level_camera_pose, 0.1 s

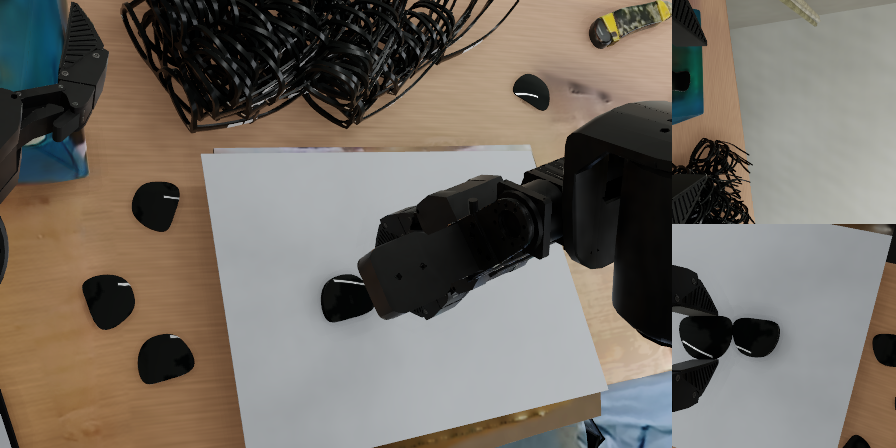R 295 656 176, 1 100 1, -43 -1 90, 43. L -77 518 324, 3 30 95, 100 0 -4, 108. Camera 759, 31 90 30, 94 -33 0
R574664294501600501457499590043 L481630331503530595600500496108

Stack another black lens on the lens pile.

R569665292500600500461500592032
